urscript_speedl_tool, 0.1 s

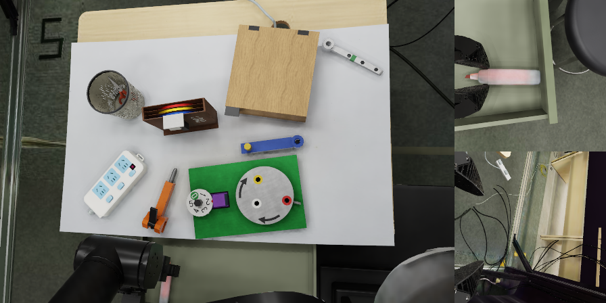R 560 670 323, -20 57 80, 97 0 24, 92. L -316 938 -204, -3 97 -26, -99 0 12, 24. Camera 865, -17 98 10, 99 17 0

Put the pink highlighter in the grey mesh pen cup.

speedl(in_tool([0.000, 0.000, 0.000, 0.00, 0.00, 0.00]), a=5) # right
rq_move(0) # right
speedl(in_tool([0.038, -0.023, -0.152, 0.04, -0.02, -0.06]), a=5) # left
rq_move(233) # left
